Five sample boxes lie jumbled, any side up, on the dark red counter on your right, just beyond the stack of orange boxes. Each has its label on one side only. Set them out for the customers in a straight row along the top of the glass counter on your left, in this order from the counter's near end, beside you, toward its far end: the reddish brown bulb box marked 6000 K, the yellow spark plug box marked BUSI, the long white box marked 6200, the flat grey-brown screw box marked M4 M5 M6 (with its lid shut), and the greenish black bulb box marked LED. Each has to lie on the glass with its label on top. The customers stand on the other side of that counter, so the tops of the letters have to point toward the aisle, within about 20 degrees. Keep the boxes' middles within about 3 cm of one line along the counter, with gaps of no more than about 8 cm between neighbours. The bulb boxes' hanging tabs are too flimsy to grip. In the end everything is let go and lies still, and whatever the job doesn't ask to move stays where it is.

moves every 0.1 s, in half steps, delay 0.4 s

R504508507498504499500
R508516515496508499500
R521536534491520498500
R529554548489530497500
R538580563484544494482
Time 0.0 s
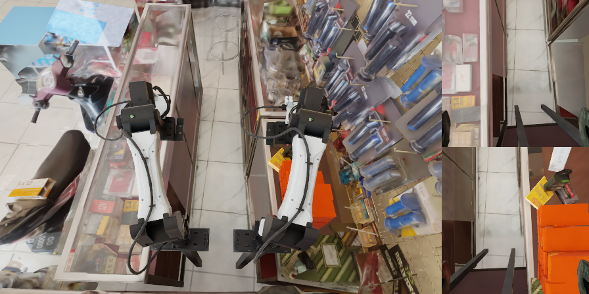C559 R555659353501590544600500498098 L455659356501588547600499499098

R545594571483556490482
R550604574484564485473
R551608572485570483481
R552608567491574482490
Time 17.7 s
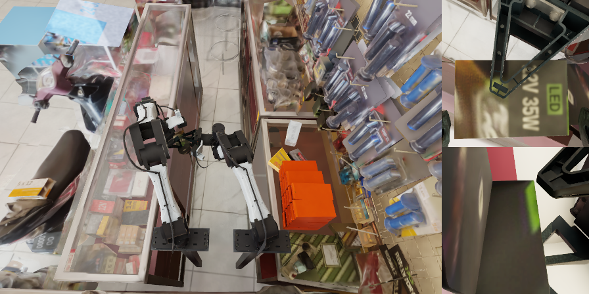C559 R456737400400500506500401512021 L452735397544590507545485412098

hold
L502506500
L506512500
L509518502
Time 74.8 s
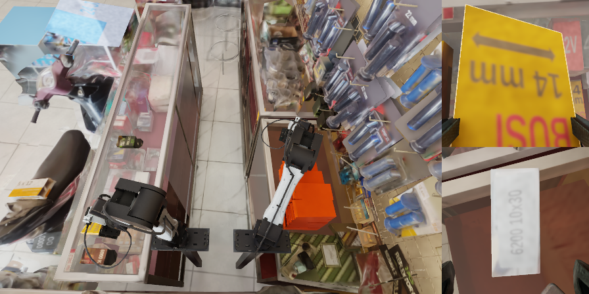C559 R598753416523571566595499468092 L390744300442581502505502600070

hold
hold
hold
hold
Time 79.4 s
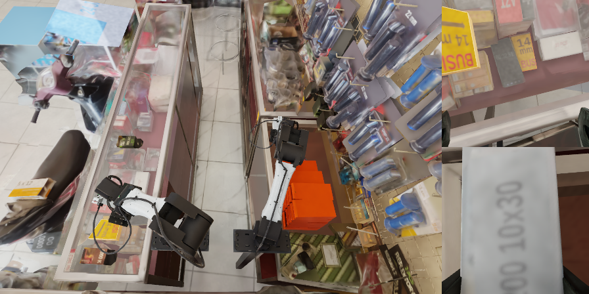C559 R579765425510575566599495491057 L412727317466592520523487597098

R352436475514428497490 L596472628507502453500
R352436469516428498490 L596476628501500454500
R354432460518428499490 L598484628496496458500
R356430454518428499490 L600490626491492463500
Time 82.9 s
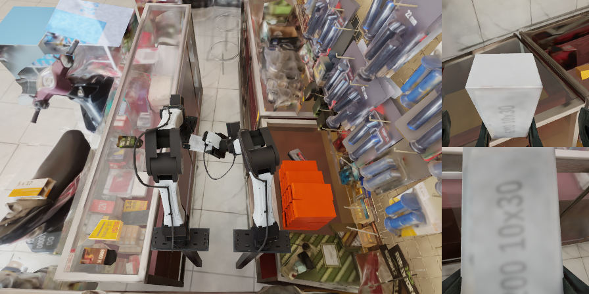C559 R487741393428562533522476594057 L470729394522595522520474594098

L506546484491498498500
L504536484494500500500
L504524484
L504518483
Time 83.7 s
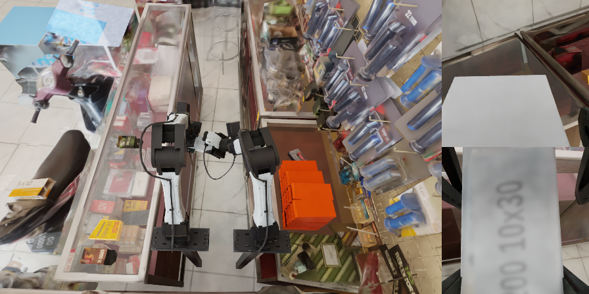C559 R487740393428562533522476594057 L473741396522595520520476595098

L500514484
L501510489
L500504494500500500491
L499502496500500500491
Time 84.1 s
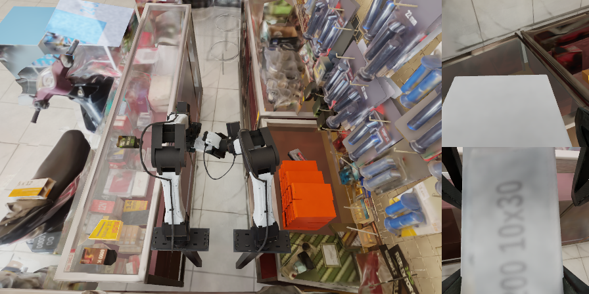C559 R487740393428562533522476594057 L473742395522596519520476595093

hold
L501496504
L501496504
L501496504
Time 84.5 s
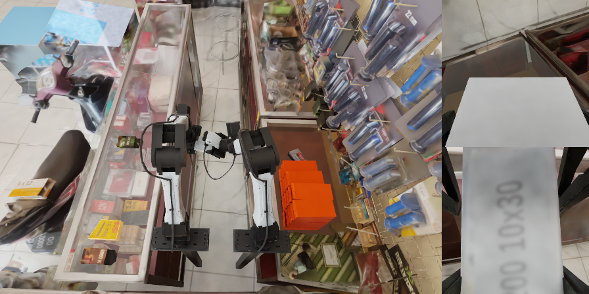C559 R487740393428562533522475594057 L473744393522596517520478596086

L501496504502500500491
L499496504502500500491
L499496504502500500495
L500496502
L500496502
L500496502
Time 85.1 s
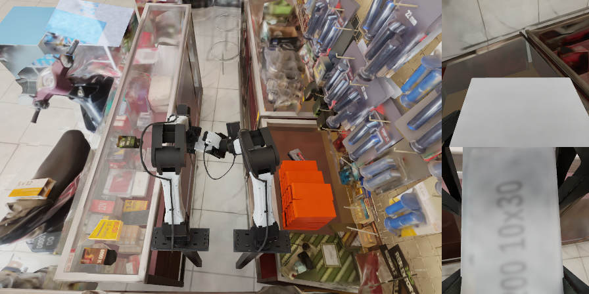C559 R487740393428562533522475594057 L473744393522596517520479596078

L500496502500500500468
L500496502500500500468
L500496498500500500482
L500496500500500500482
L500498498500500500482
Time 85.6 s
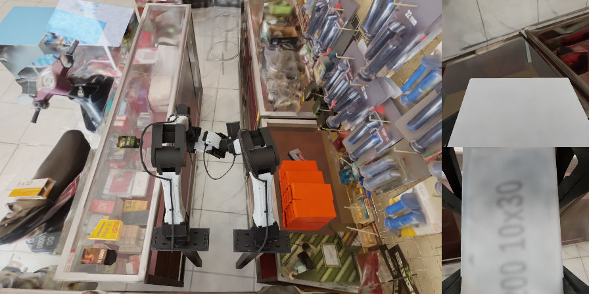C559 R487741393428562533522475594057 L473744393522596518520478596069

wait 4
R500500502500500500532
R499498502500500500532
R499500502500500500521
hold
hold
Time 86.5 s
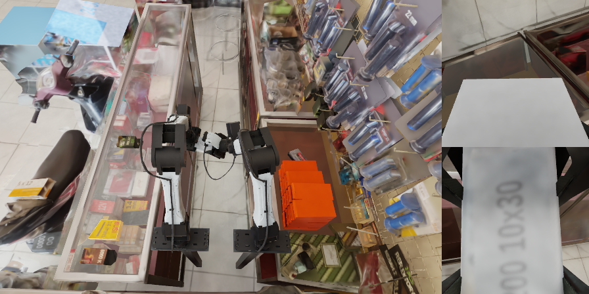C559 R487741392428562533522475594066 L473744394522596518520478595062

hold
R504490499
R510480498502500500500
R526462489 L489492497500494500490
R544452479 L480488493498490500490
R572454465 L453480479497478503490
R587462453496498499500 L430476466493468504490
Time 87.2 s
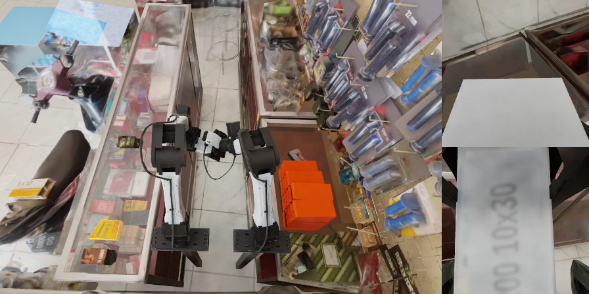C559 R487740393428561533522475594088 L473744393522596517520478596062

R606478478489510488500 L395476444489450507490
R613492507484522477500 L380476431485440508490
R617512541481532466510 L375478420484434508490
R624522568481540457510 L374480416485432506490
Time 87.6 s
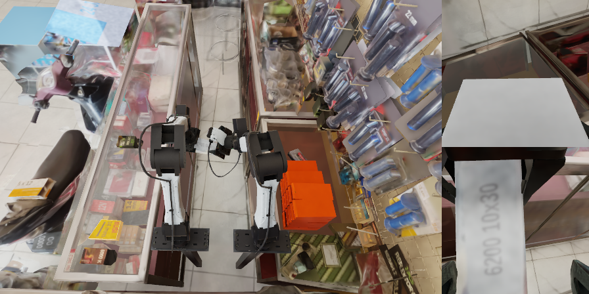C559 R495730391430562535524474594088 L471742391522596517515480597062

R632538572478542452505 L379488411485430506490
R637566562469546450500 L382492408486428503490
R646586546461546450500 L386496407488426501490
R652588538461546450500 L387498405487424499490
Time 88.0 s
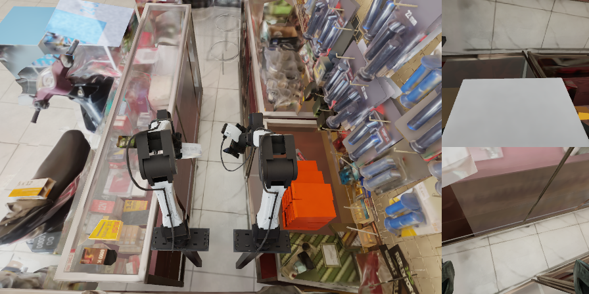C559 R513727393442573536534481592094 L453738379514598514485488598062

R658584528463544450500 L390504406491424496490
R659584518461542450500 L394508407493424496490
R661588501459536453500 L397514408496426493490
R662590488458532455500 L395518411500426492490
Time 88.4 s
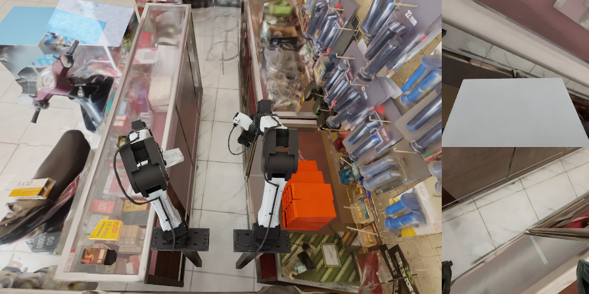C559 R532731405469588535549483585097 L433737364509599512449494586062

R660594472455526462500 L396526413506428490490
R658594462456522466500 L398536414509430487490
R647594453458516473500 L409548418510438483490
R635594446460510479500 L417556426514444482490
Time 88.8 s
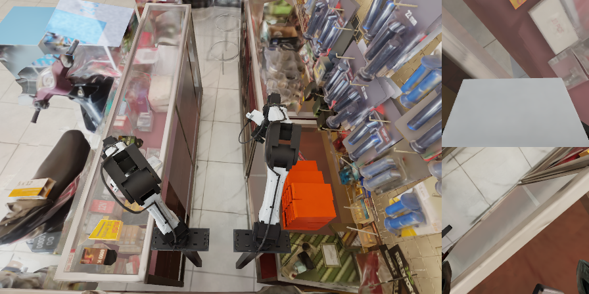C559 R556739411498598522562484576097 L415738348506599511418499557062

R609590448466504486500 L423548447517454487490
R589584453471498493500 L427538463519464493490
R559570463479496497500 L446530481517476496490
R540560469483494498500 L461526491514484497490
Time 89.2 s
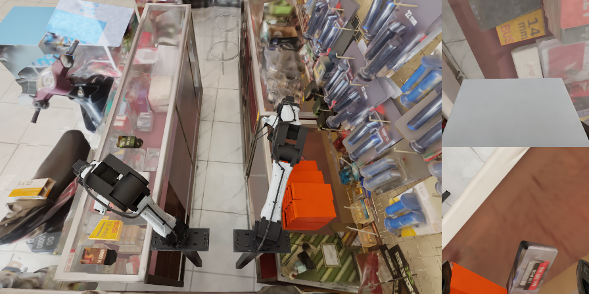C559 R583751407515599500572489569097 L396743330504599516402501518062

R518548473485494500500 L478520501511492495490
R506544474486494501500 L483514506507494496490
R501542473486496503500 L485510508508496498490
R501542473486496503500 L485508508506496499490
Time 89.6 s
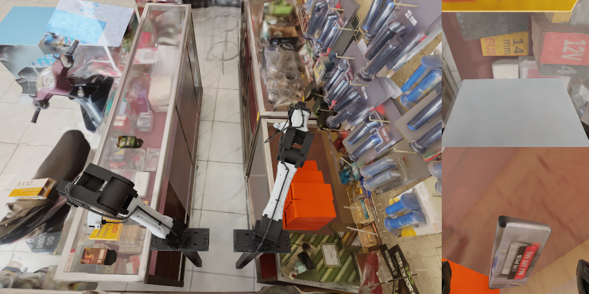C559 R594757404518598493573491568097 L388748324502597522400502503062

R499544471486496503500 L487508507505498497490
R499544471486496503500 L487510505505498497490
R499538473486498503500 L491508504
R501524479490498500500 L497506503
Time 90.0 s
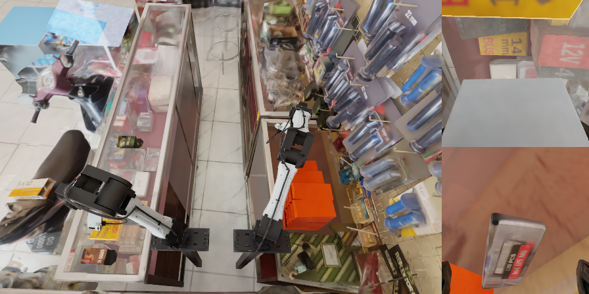C559 R596757405519598493572491569097 L387749324502597524400502501062

R502508493 L499502502
R503496503
R501494504
R501494504
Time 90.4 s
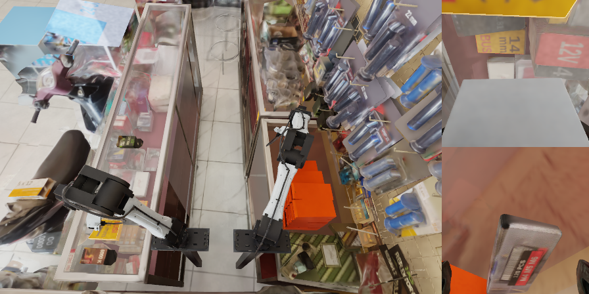C559 R595763401518598488571496570097 L386750324503597526400503500062

R499494504
R499496504
R499496502
R499496502
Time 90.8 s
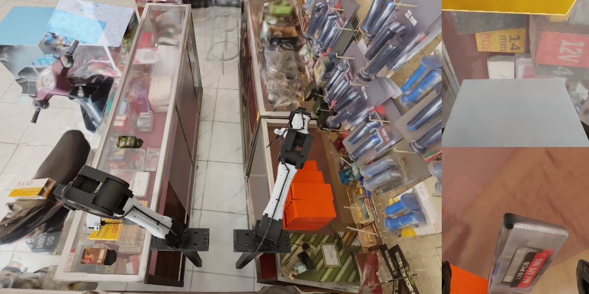C559 R596764400518597486571497571097 L386750325504596527400504500062

R499496502
R499496502
R499496502
R503502503 L500508500
R507508502 L500516500
R526522504 L500530498
R544540503502502501500 L503542497500502500490
R540560494 L507548496
R522574482493502504500 L516550496
R502562483493500504500 L521544495
R496546491495498503500 L523534494497504495490
R497528495 L523522494497504495490
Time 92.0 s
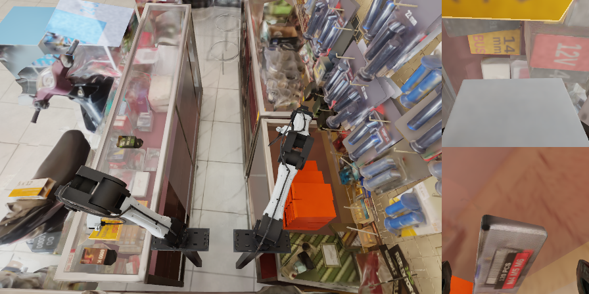C559 R602765403520598491571492570097 L383755325501596528400501500062

R495524497 L521514495
R489522490 L519512495
R486522487 L519512495
R480520478493498506500 L519510495
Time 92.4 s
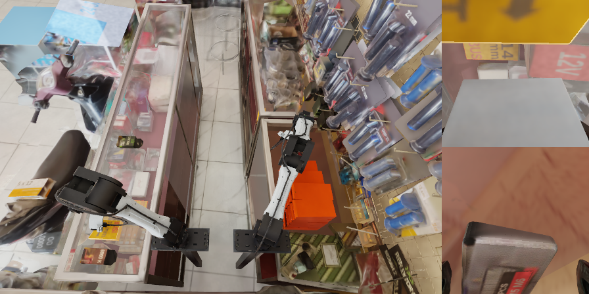C559 R603771402519598489572494569097 L383760325502596527400502500062

R484498485 L519510495
R483498488 L512506497500502498525
R483498488499500504500 L506502499500502500525
R486498493 L498486500500502502516
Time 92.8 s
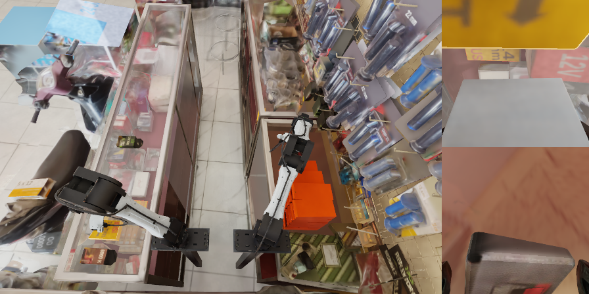C559 R602775400518597486572497570097 L384760325502596527400503500062

R489498497 L496472501501502504500
R490496500 L494448501
R492498500 L492422500501500506500
R492496500500500502490 L484386502502500510500
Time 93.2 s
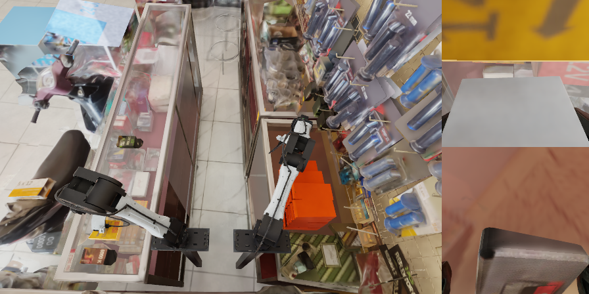C559 R601775397517597485572498570097 L385761324503596527400503500085

R492496500500500502490 L476366504503500512500
R492496502500500502460 L483344513506504515500
R495496503500500502460 L489330521507508519500
R490486511502500501476 L519340545510522522510
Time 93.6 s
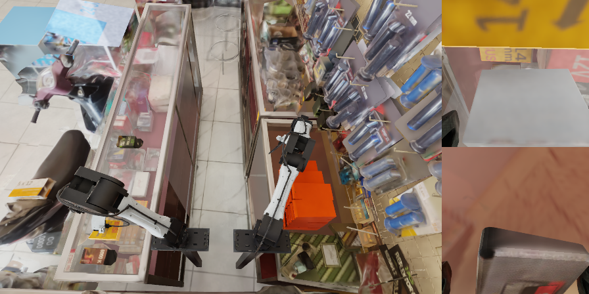C559 R600775397517597485572498570095 L388756323507596526400507501085

R486474520504500501477 L540356568512534524510
R470458530504500501477 L568390590512546522505
R459440543506500499490 L579414602513552519500
R440430558509504496490 L589438608513556519500
